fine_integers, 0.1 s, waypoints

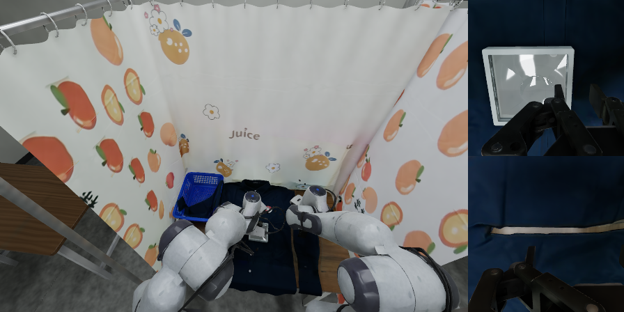R 430 -287 116, -3 1 -100, -99 11 3, 88. L 446 -23 53, 1 -2 -100, 10 99 -2, 34. Camera -50 42 1152, 70 3 -71, 4 -100 -1
42991,-28679,11575,20807,-23340,-371,8837,44626,-2321,5344,1625,31252,-299,3447

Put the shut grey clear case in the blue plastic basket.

42886,-28747,12532,21140,-23532,-421,8839,45440,-2692,2944,1764,31368,-213,3439
